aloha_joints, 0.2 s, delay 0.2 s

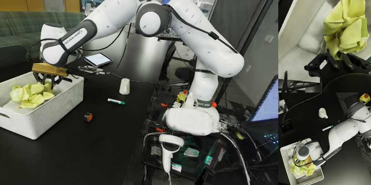R joints 17 56 -8 -75 10 147 56, 797 155 127, 27 6 -96, 74 63 25, 35. Camera 170 660 575, 18 -83 -53, -95 -29 14
[0.294, 0.970, -0.137, -1.311, 0.176, 2.562, 0.977, 0.40]

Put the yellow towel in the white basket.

[0.294, 0.970, -0.137, -1.311, 0.176, 2.561, 0.980, 0.85]
